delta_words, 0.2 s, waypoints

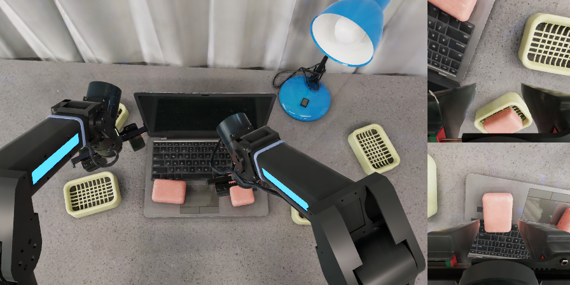R 80 766 186, -1 100 -1, -98 -1 -18, 61. L -210 755 257, -3 100 10, -89 2 -45, 61. Camera 844, 2 93 36, 100 -2 0

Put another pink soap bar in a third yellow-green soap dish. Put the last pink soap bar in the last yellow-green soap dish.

R left 1 down 2 away 2 tipright 1 close 1 L right 24 up 1 near 26 tipnear 2 ccw 20 close 1
